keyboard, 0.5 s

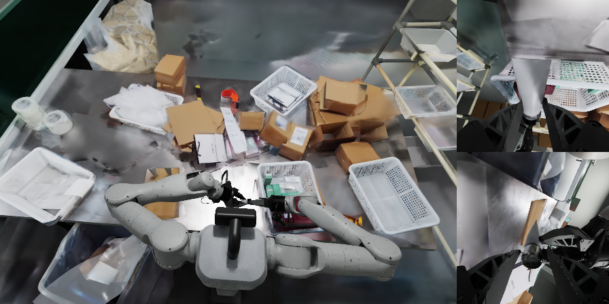R 134 1099 422, -90 40 18, -43 -86 -27, 41. L 101 1107 428, 76 65 -5, -4 13 99, 27. Camera 1305, 2 84 54, 100 -2 0

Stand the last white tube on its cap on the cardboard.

R> r1 w2 k7 q14 l5 L> x27
